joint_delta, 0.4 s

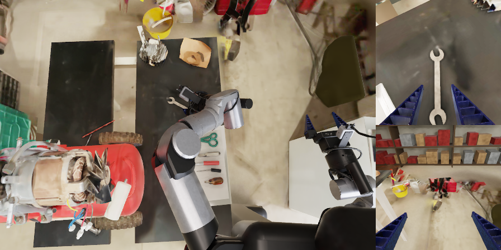R joints 10 -19 5 -135 -11 40 -81, 442 -217 139, 96 15 -25, 15 -99 -2, 103. L joints -92 51 -99 -84 64 82 -39, 488 311 62, 29 58 -76, 89 -45 0, 48. Camera 195 291 1008, 21 1 -98, 4 -100 0

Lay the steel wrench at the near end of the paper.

L524492509518481494505501
